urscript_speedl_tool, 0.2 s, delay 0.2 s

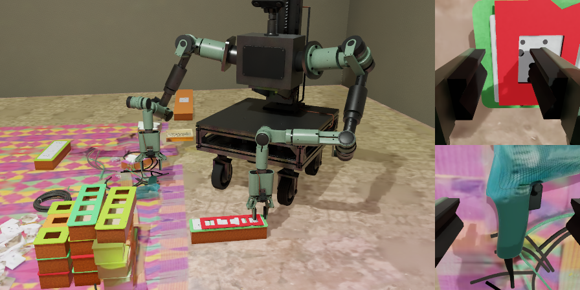R -320 821 1896, 1 100 0, -98 1 -17, 73. L 172 862 1526, 0 100 0, -99 0 -13, 33. Base. Camera 948, 0 34 94, 100 0 0

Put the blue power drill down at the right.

speedl(in_tool([-0.009, 0.030, 0.093, -0.04, 0.03, 0.05]), a=5) # right
rq_move(2) # right
speedl(in_tool([-0.015, -0.011, -0.088, 0.03, -0.01, 0.02]), a=5) # left
rq_move(139) # left
set_base([0.000, 0.000, 0.00])
